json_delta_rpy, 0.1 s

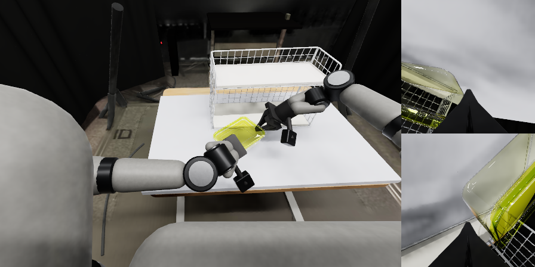R 514 -142 63, 14 57 -81, -14 82 56, 0. L 413 -9 46, 59 -3 -80, -42 84 -34, 0. Base. Camera 64 58 500, 70 0 -72, 0 -100 0

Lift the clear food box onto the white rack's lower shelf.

{"right": {"position": {"x": 0.6, "y": -1.0, "z": -0.3}, "rotation": {"roll": 0.0, "pitch": 0.0, "yaw": -0.2}}, "left": {"position": {"x": 0.5, "y": 0.0, "z": -0.1}, "rotation": {"roll": 0.0, "pitch": 0.0, "yaw": -0.2}}}
